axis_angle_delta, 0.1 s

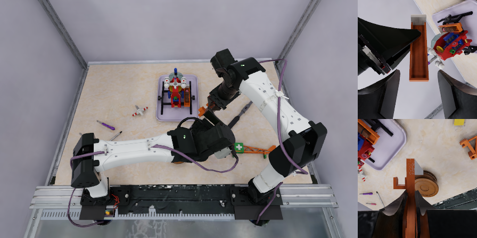R 302 -133 214, 27 7 -96, -74 -63 -25, 11. L 239 -94 250, 79 -32 -52, -27 58 -76, 59. Camera -114 -18 855, 49 2 -87, 0 -100 -2

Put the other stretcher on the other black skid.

right position: 0.0 0.0 0.0; rotation: -0.93 -0.35 0.13 0.1; gripper: 0.0
left position: 0.0 0.0 0.0; gripper: 5.4
